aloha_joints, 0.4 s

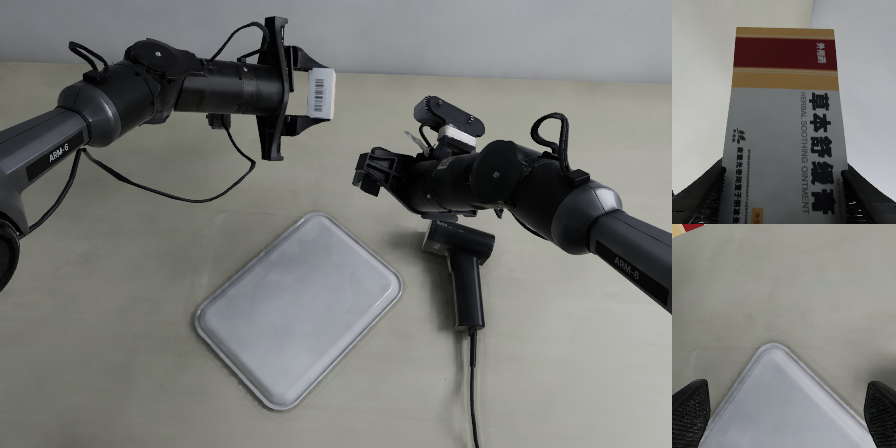R joints 33 104 -67 33 25 7, 391 -59 149, 43 45 -78, 0 -87 -50, 86. L joints -19 114 -86 -70 37 -39, 483 42 216, 49 -70 -52, 74 1 68, 54. Camera 13 -21 704, 50 4 -87, 9 -100 0
[-0.325, 1.998, -1.500, -1.223, 0.648, -0.682, 0.55, 0.583, 1.821, -1.161, 0.570, 0.430, 0.131, 0.87]

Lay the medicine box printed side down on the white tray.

[-0.329, 1.995, -1.507, -1.283, 0.683, -0.652, 0.50, 0.513, 1.890, -1.282, 0.774, 0.552, 0.280, 0.87]
